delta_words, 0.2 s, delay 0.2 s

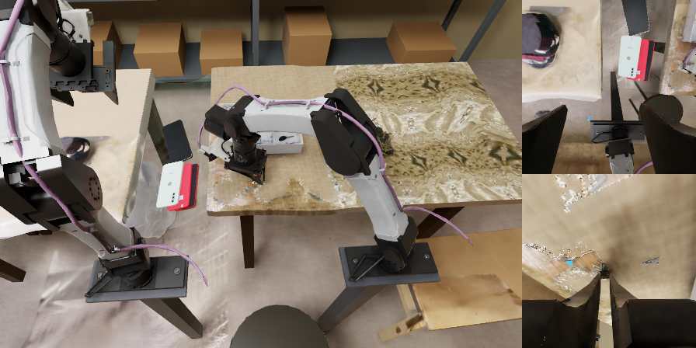R 4 765 487, 2 100 0, 31 -1 95, 10. L -340 473 498, -5 88 47, 100 1 8, 87. Camera 777, 1 83 55, 100 -1 0

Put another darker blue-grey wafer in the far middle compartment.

R left 8 up 32 away 3 tipaway 2 tipleft 4 close 7 L right 0 tipaway 0 open 1
